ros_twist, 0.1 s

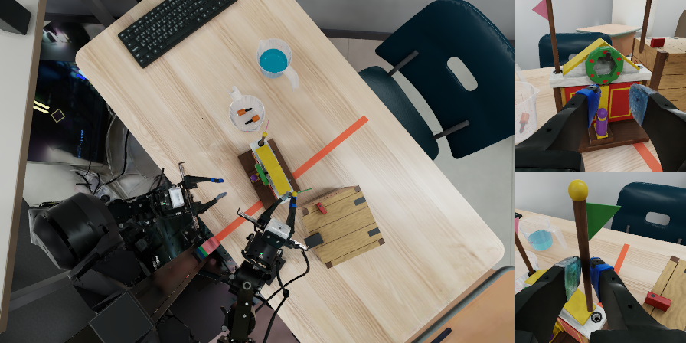R 307 -22 247, 90 39 -19, 40 -92 -2, 7. L 200 88 161, 91 -40 11, -40 -92 2, 25. Camera 251 21 1074, 4 5 -100, 78 -62 0

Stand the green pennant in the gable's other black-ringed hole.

right_twist: {linear: {x: 0.001, y: 0.002, z: -0.025}, angular: {x: 0.00, y: 0.00, z: 0.00}}
right_gripper: {position: 0.000}
left_twist: {linear: {x: 0.000, y: 0.000, z: 0.000}, angular: {x: 0.00, y: 0.00, z: 0.00}}
left_gripper: {position: 0.026}
